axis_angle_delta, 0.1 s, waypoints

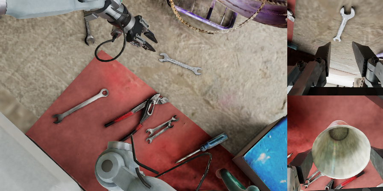R 150 -140 156, -2 -1 -100, -56 83 1, 76. L 526 71 100, 21 -64 -74, 86 48 -18, 32. Camera 162 -209 1362, 17 15 -97, 66 -75 0

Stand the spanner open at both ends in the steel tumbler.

right position: 1.7 3.8 0.9; rotation: 0.03 -0.01 -1.00 8.7; gripper: 6.9
left position: 0.0 -0.1 0.0; gripper: 3.0
